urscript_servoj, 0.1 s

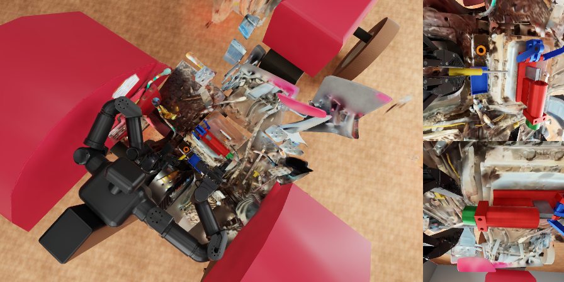R joints -73 -85 90 -148 1 64 24, 454 -317 203, 70 -4 -71, 71 0 70, 66. L joints 79 163 59 -150 141 -47 72, 258 -70 189, 38 -29 -88, -14 -96 25, 16. Camera 324 -289 1586, 12 10 -99, 66 -76 0
servoj([-1.2704, -1.4910, 1.5786, -2.5868, 0.0252, 1.1127, 0.4199]) # right
rq_move(92) # right
servoj([1.3748, 2.8446, 1.0234, -2.6119, 2.4562, -0.8236, 1.2562]) # left
rq_move(215) # left

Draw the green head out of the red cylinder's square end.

servoj([-1.2740, -1.4640, 1.5665, -2.6066, -0.0024, 1.1629, 0.3990]) # right
rq_move(91) # right
rq_move(255) # left
